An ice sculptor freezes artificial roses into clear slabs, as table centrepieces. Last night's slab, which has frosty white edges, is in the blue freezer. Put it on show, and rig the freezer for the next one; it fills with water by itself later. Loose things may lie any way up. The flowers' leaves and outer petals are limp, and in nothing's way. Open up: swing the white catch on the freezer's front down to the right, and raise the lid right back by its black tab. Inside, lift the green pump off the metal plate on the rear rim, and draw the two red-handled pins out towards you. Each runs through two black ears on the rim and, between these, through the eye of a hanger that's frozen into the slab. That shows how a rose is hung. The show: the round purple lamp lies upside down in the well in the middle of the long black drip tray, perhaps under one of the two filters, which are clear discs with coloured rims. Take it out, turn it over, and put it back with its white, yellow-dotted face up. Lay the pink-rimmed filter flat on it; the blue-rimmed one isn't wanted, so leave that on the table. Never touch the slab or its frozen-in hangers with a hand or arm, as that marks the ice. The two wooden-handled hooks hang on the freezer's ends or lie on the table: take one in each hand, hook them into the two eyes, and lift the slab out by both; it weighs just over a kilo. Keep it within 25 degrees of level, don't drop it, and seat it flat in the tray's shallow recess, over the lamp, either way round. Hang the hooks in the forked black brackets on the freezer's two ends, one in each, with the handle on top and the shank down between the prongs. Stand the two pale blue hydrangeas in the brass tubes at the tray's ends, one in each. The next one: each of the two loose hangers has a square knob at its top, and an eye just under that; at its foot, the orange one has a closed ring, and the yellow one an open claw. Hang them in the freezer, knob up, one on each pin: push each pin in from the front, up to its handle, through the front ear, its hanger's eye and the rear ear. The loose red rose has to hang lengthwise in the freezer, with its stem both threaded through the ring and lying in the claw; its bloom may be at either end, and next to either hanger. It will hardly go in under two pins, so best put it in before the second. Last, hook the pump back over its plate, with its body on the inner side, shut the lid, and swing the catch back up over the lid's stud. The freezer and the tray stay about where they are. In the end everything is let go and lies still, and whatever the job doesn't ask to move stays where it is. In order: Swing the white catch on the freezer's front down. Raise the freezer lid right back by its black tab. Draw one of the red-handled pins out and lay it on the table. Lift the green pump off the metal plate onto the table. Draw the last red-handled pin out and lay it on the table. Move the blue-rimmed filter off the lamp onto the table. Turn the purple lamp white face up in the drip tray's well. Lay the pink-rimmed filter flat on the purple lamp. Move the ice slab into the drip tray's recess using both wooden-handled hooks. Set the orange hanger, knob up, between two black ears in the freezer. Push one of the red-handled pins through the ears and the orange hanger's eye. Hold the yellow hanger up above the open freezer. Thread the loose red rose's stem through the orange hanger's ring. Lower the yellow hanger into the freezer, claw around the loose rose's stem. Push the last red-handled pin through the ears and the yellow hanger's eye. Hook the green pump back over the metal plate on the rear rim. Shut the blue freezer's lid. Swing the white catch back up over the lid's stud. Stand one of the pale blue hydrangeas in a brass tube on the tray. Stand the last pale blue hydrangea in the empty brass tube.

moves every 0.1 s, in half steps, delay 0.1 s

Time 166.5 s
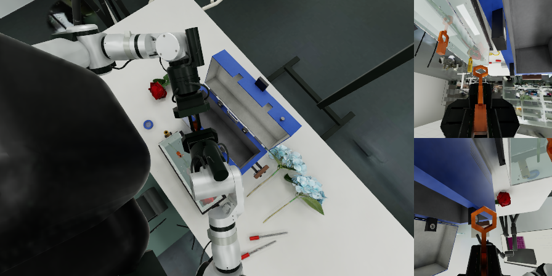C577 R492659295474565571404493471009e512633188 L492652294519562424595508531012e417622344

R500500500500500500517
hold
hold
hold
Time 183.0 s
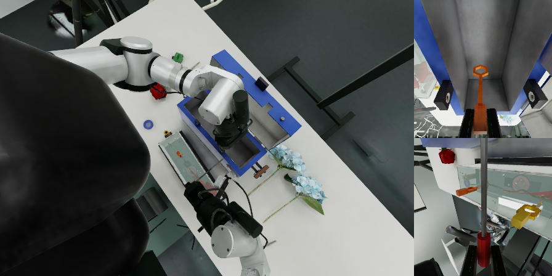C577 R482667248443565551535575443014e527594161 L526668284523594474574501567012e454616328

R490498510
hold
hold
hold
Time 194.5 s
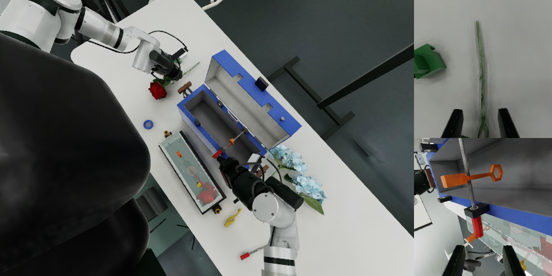C577 R513668265450568554532572438043e531603173 L465708377529592525566500425040e405602356

R502504480477520511500e495498489
R502504477475522512500e495498489
R503504478474524509500e495496489
R503504475474524509500e495496489
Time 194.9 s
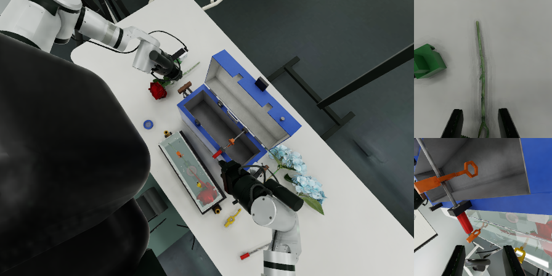C577 R514669260452573549515562423043e530603171 L465708377529592525566500425040e405602356

R506504475474526509500e494496488
R508506474474530509500e494496488
R510506475474530509500e495496489
R510506475474530506500e495496489
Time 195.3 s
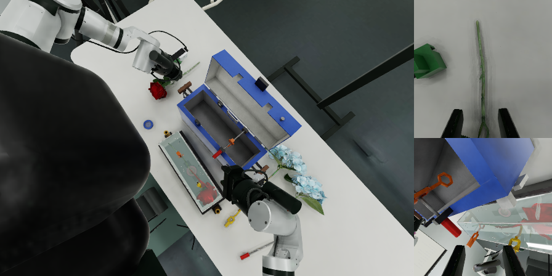C577 R515670255457580543491543410043e529602168 L465708377529592525566500425040e405602356

R512504476475530504500e495496489
R512502476478530504500e495496489
R513502478478530504500e495494489
R513502478480530503500e495496489
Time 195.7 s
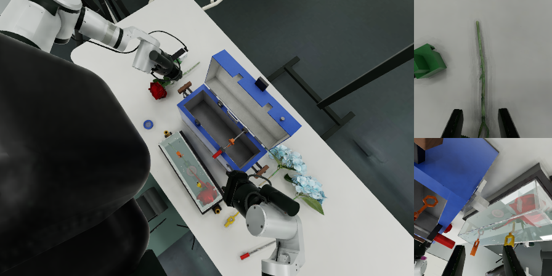C577 R518671251463585538472528408043e528601166 L465708377529592525566500425040e405602356

R514502480483528500500e495496489
R513502482484526501500e496496492
R510500485487522501500e497496493
R511500488490520500500e497496493
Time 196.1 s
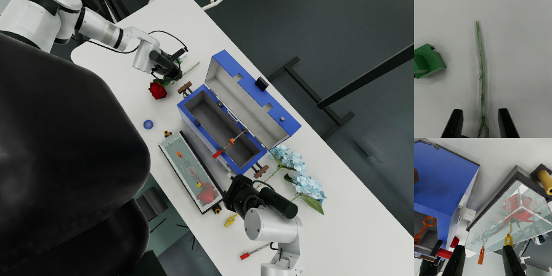C577 R521671246470589533451516414043e527600164 L465708377529592525566500425040e405602356

R508500489491516499500e496498495
R506500492493512500500e498498496
R502500497497506500500e498500499
Re500500500
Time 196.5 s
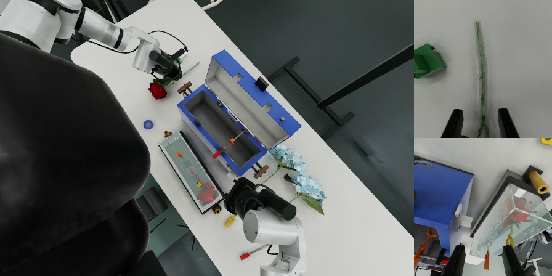C577 R522671245473591532444512418043e527600164 L465708377529592525566500425040e405602356

hold
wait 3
R501502498498502499500e500502500
R505508496494508501500e499506502
R510516493490516503500e498512503
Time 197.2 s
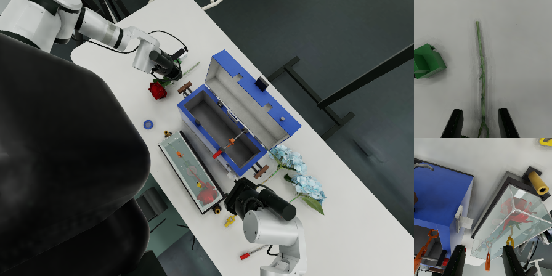C577 R523672244474591531442510419043e527600164 L465708377529592525566500425040e405602356

R514526490487526505500e494518505
R516534487484532506500e493524507
R518540481480538508500e490530507
R519546477477544508500e489534509
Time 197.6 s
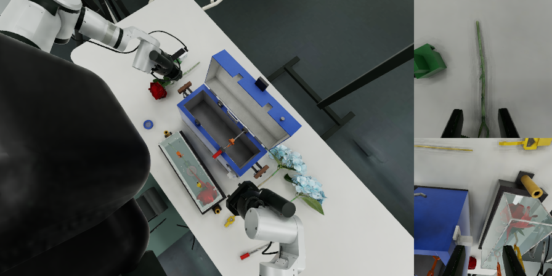C577 R527678241477594525425499434043e526604165 L465708377529592525566500425040e405602356

R520550472474550506500e487536511
R518554468471554506500e485538511
R513554465470558508500e482538514
R508556461468560507500e482538514
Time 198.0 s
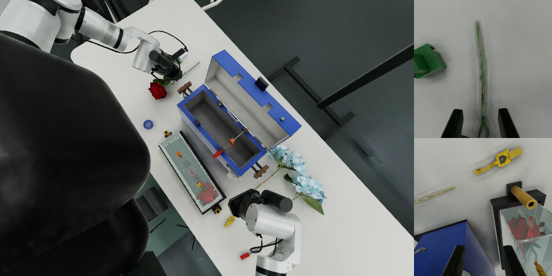C577 R531689234480597513406485471043e523611167 L465708377529592525566500425040e405602356

R506556457468560504500e480538515
R500554456468558504500e477538515
R494552454467558501500e477538515
R490548456467556501500e477534515
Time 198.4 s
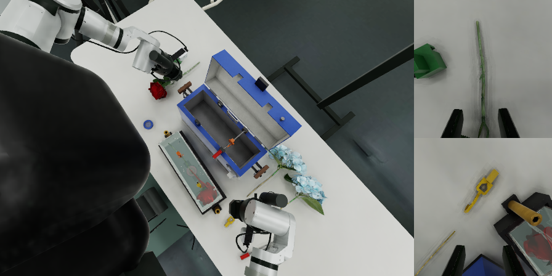C577 R533698226481598499402482512043e520618170 L465708377529592525566500425040e405602356

R486542458470552501500e478532517
R484538460471548499500e480528515
R482532463472542498500e481526513
R480526469477534498500e484522513
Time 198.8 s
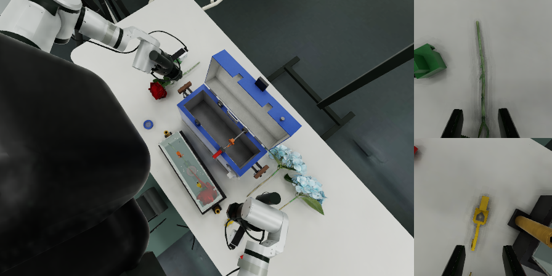C577 R531707216480596482416492554043e515624173 L465708377529592525566500425040e405602356

R483520476481528499500e486518510
R487516481487522498500e490512507
R491510491493512500500e492508504
R495504497e498504503
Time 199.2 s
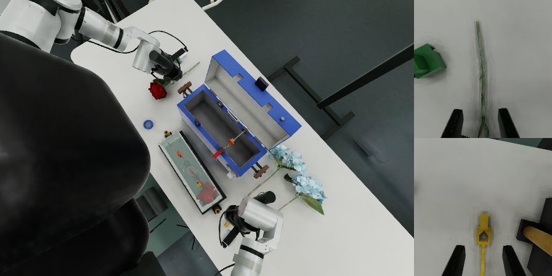C577 R529711211478594476426499567043e513627174 L465708377529592525566500425040e405602356

hold
hold
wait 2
R500512503 L501512498500502500493
R500524500500502500500 L504524498499506502493
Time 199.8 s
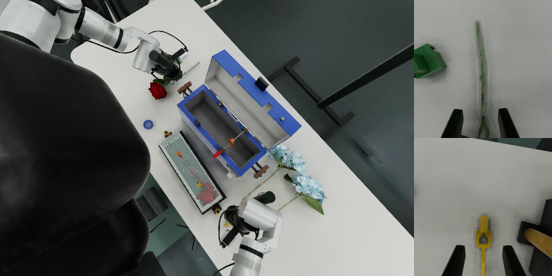C577 R529711211477594476426499567043e513627175 L465709377529592525565500424038e406603356

R499528502 L503528500499506502495
R499526502500502500500 L505524503500504500500
R500524503 L505524503
R499524502 L503522502499502502500
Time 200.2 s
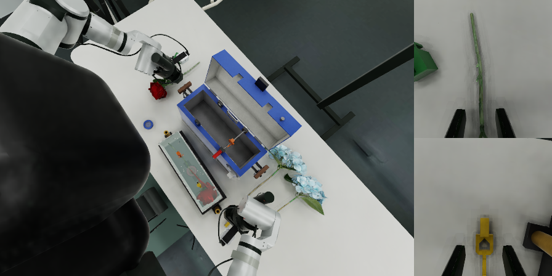C577 R529716211477594476427499568043e512629177 L465714377529593523563500422034e408606354

R499522502 L503520502
R499522502 L503520502
R500514503500500500460 L502512501501500498467
R498504503500500500460 L502502501501500498467
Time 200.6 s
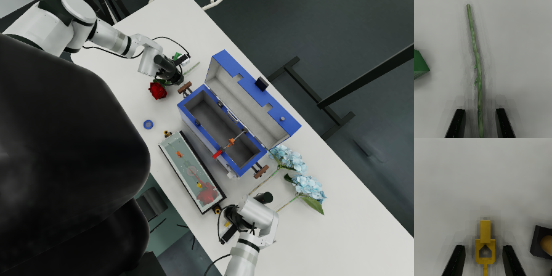C577 R529721211477594476427499569030e512630179 L466718377529593523562500421021e410609353

R500500503501500498470 L500498503500500500480
R499500502500500500477 L502498501
R498502499500500500476
R498500499500500500476
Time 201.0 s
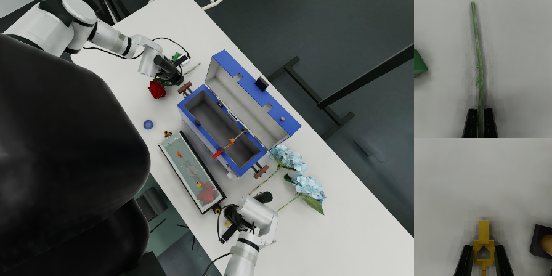C577 R529721211477594476427500569024e512630179 L466718377529593523562500422006e410609353

R499488502 L500488503
R498476499 L500476503
R502482497 L504478501
R501482496 L507478500
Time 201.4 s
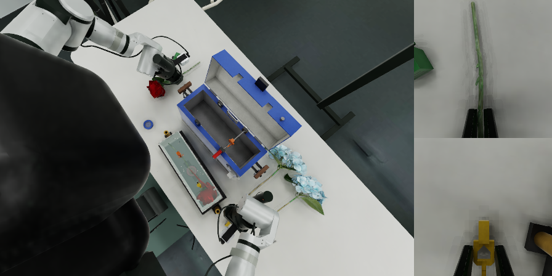C577 R529718212477594476427499569024e512629178 L465716377529593523562500422006e409607354

R500476497 L504474501
R500482497 L503480502
R500482497 L504480501
R500474497 L503474500
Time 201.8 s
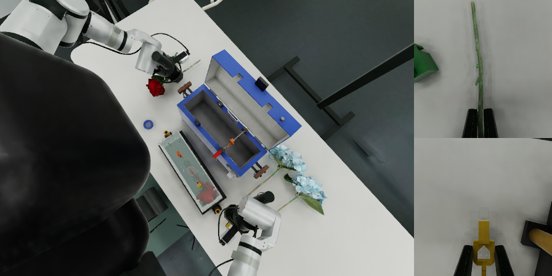C577 R528714212477594476427499569024e513628176 L465712377529593523562500421006e408604355

R502480497e513484489 L503478502
R501494496e512488494 L504490501
L503496500
L503498500
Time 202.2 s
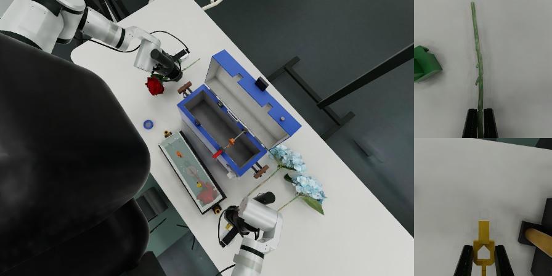C577 R528711211477594476427499569024e514626175 L465709377529593523562500421006e407602356

hold
L504498501
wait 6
L504492498e500494503
L515470493499504502496e501480508
L526440484497512508496e502462514
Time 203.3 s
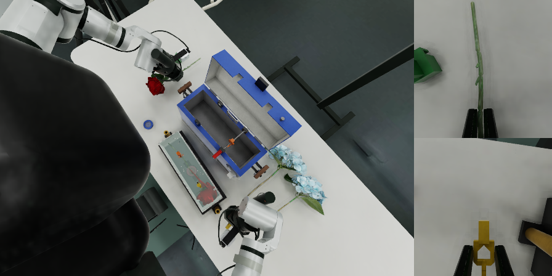C577 R528711211477594476427500569024e514626174 L467707376528593522561500421005e407599357

L534410473496518512496e504444518
L535386454494526513496e503430520
L521372432490534517496e497422518
L501366415489542522496e494420513
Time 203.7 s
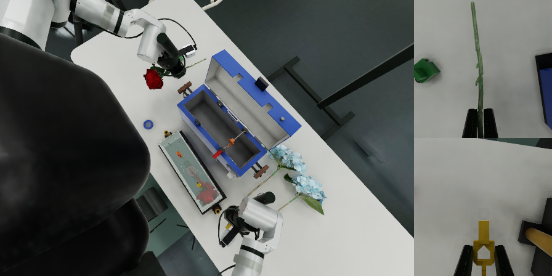C577 R528711211477594476427500569024e514626174 L471689369521597515549503413005e408590360

L481364403488550524496e488420506
L456370403487554525496e482424502
L441384410487552525496e480432498
L438404424491546523496e479446495
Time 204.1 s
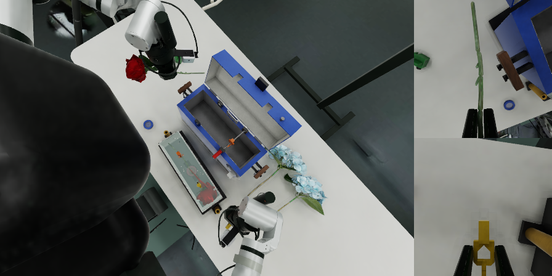C577 R528711211477594476427500569024e514626174 L464663350505600500515500401005e405575361

L444428444493538517496e482460494
L464458467496524509496e486476495
L484484488499508504496e494490498
L495496497
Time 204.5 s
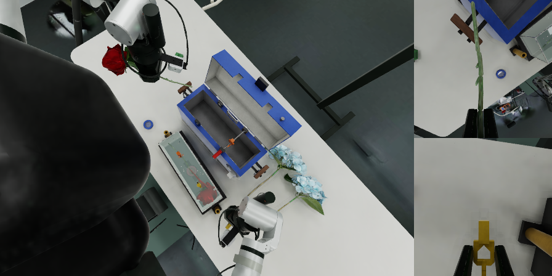C577 R528711211477594476427500569024e514626174 L455651340494600496493496400005e402567360

hold
hold
hold
hold
hold
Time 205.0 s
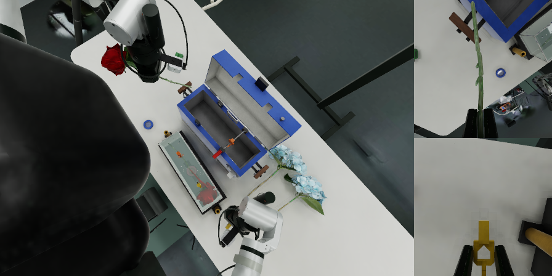C577 R528711211477594476427500569024e514626174 L455651340493600496493496400005e403568360

hold
L507504500500504500496e506504502
L528514495500514497496e524518505
L556526490497528493496e546534508
L579536482497540490496e565550505
L597544471498548489496e582562502
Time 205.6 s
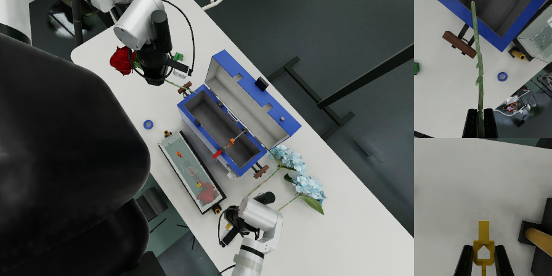C577 R528711211477594476427500569024e514626174 L465655338496600496474495404006e411574361

L603550455497552490496e593570493
L604552444497554490496e597570481
L602548435498552489496e594568471
L592544433500548490496e586562465
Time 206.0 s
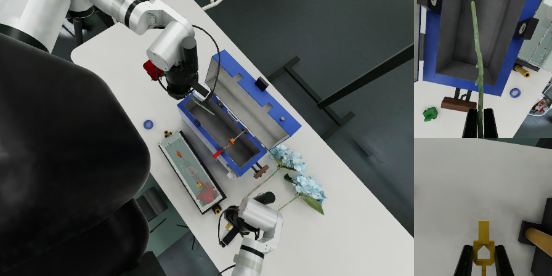C577 R528711211477594476427500569024e514626174 L485665327502600495439497421006e428586358

L576536434499542492496e573552463
L555528446499532494496e555538468
L534516465500518497496e532522479
L515506489501508498496e514510490
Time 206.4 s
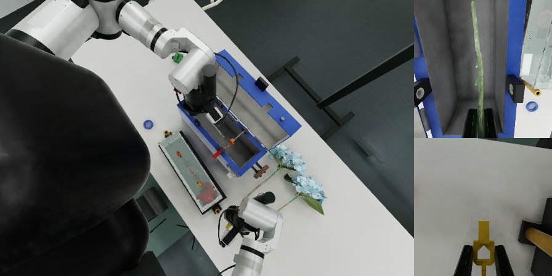C577 R528711211477594476427500569024e514626174 L496671317505600493423499437006e439594353

L506502499
hold
hold
hold
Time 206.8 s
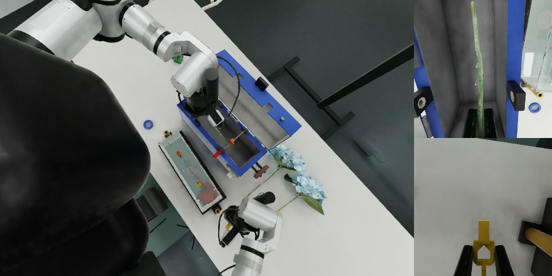C577 R528711211477594476427500569024e514626174 L497671316505600494421500438005e441595351

L507504493
L513508489
L515508486
L516508487498498499496
L516508487
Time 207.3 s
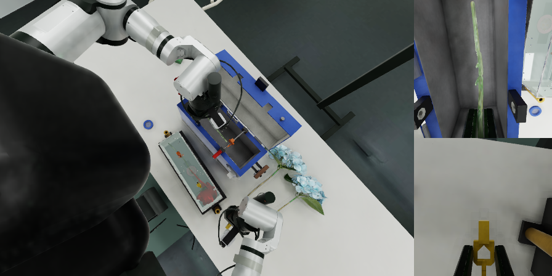C577 R528711211477594476427500569024e514626174 L500673313505600493421500438005e443597350

L515510489
L515510486
L514508488
L515508486
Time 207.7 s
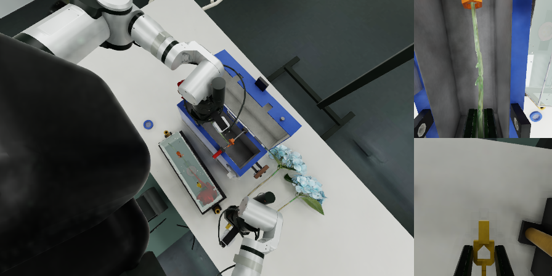C577 R528711211477594476427500569024e514626174 L502674310505600493421500438005e446599347

L516508487
L518510486
L518512486
L518512486498500499496
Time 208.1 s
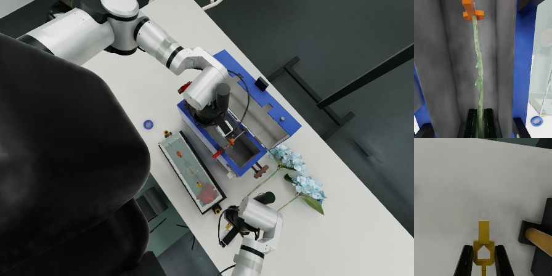C577 R528711211477594476427500569024e514626174 L505676307505600493421500438005e449600344

L518512486
L519512484500500497496
L517512483
L513510489
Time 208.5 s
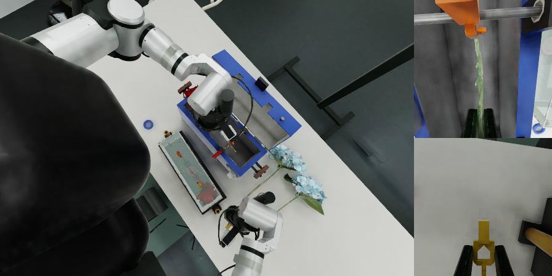C577 R528711211477594476427500569024e514626174 L509679304507599492421500438005e452602342

L511508491498500499496
L514508490
L513510489497500498496
L510508493
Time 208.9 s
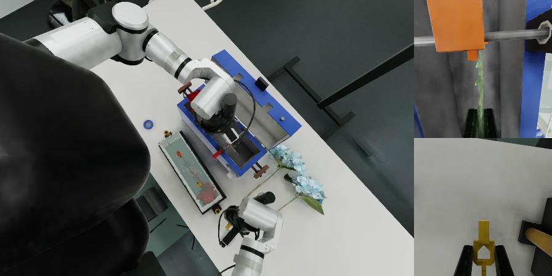C577 R528711211477594476427500569024e514626174 L511680302508599490421500438005e453603340

L506510495495500497496
L506510495495500494496
L504512498495500494496
L505510496495500494496
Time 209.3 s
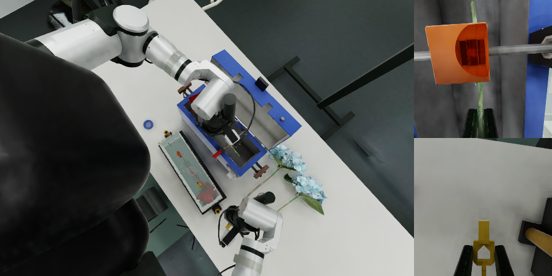C577 R528711211477594476427500569024e514626174 L512682300511599487421500438005e452605340

L505508496492500494496
L504508498492500494496
L502508501493500495496
L500508500495500494496
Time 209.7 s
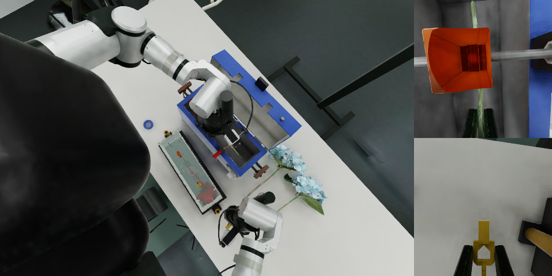C577 R528711211477594476427500569024e514626174 L513684300515597482421500438005e450606340

L502506501495500494496
L501506498493500495496
L501504498495500497496
L500506500495498497496
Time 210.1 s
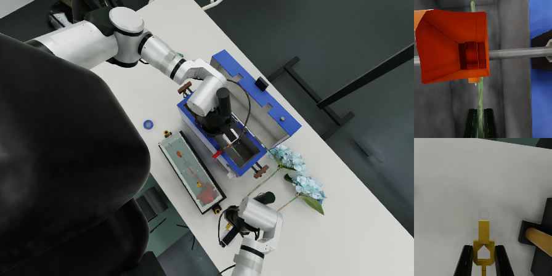C577 R528711211477594476427500569024e514626174 L513685299518596479421501438005e448607341

L502506501
hold
L502502501498500496496
L503504500496500495496
